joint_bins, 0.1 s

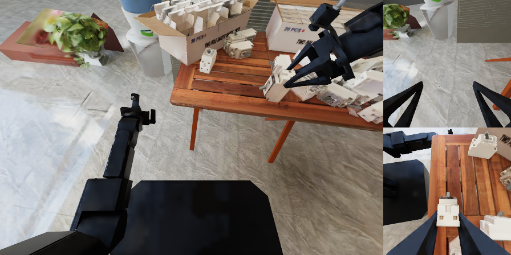R joints -95 67 97 -105 -89 42 51, 484 -219 70, 10 57 -81, 98 -18 0, 34. L joints 6 -8 0 86 1 -1 -35, 609 261 -228, 84 6 -55, -1 -99 -12, 99. Torso joints 280. Base. Camera 218 25 286, 50 -1 -86, 0 -100 1

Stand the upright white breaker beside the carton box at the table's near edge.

128 128 128 128 128 128 128 60 128 128 128 128 128 128 128 253 128 128 128 128
